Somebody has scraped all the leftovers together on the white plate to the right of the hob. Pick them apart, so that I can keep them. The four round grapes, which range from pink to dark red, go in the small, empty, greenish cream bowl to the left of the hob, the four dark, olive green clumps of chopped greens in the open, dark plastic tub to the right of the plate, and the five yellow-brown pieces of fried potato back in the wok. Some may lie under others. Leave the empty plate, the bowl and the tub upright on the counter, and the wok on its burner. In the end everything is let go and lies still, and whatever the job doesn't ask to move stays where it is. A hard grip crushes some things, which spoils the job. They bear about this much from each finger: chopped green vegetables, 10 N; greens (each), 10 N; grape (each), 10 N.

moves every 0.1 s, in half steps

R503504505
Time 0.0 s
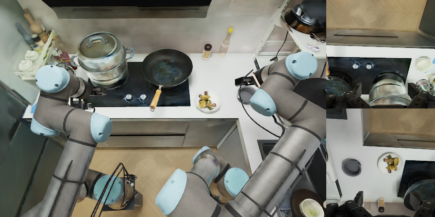C560 R594662371498588547400500496087 L423666362497589545400498496088

R509518521495500503500
R520540544488500505500
R529570575480500507500
R533600605471500507500
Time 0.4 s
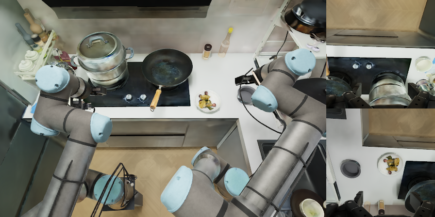C560 R596666375496590544400497496087 L423666362497589545400498496088

R531636633465500508500
R519672653460500504500
R501708667456500503500
R494670630467500502500
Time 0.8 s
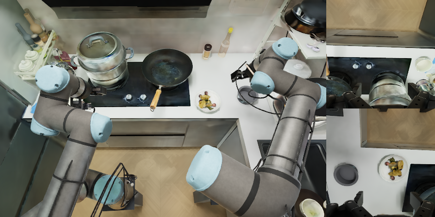C560 R599685393493596529400494497087 L423666362497589545400498496088

R478690630466498498500
R461708624466498496500
R445732622463498493500
R451688595471498493500
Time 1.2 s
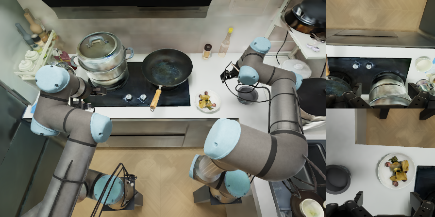C560 R596709408494599514400495497087 L423666362497589545400498496088

R442690582473498491500
R440680567476498490500
R440668557478498490500
R450638543484498492500
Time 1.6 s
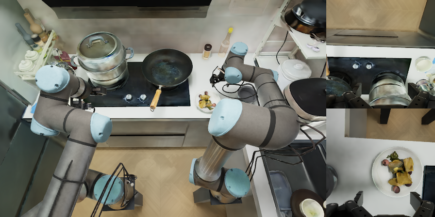C560 R589731417498600504400498497087 L423666362497589545400498496088

R466594529489498493500
R480556516493498496500
R490530508
R495514505
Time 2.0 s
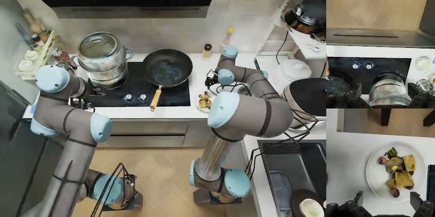C560 R585740419500600500400500496087 L423666362497589545400498496088

R497506503
hold
hold
hold
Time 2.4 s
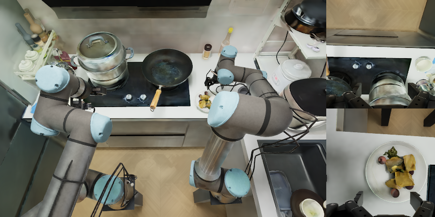C560 R585740419500600500400500496087 L423666362497589545400498496088

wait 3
R473510493502494500500
R422530481502480500500
R398540472502474500500
R409534475500476500500
R435524482500484500500
